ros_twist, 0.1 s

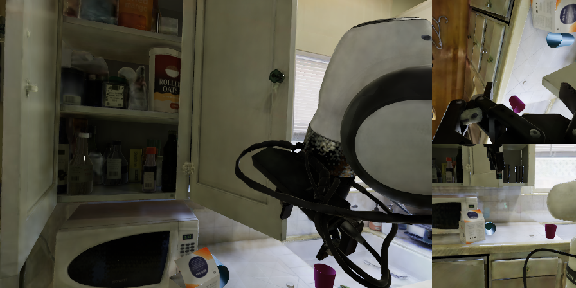R 323 162 576, 41 -23 -88, 90 -6 43, 88. Camera 90 512 746, 84 -55 -1, -55 -84 4

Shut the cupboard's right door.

twist: {linear: {x: 0.122, y: -0.056, z: -0.001}, angular: {x: -0.28, y: 0.09, z: -0.16}}
gripper: {position: 0.088}
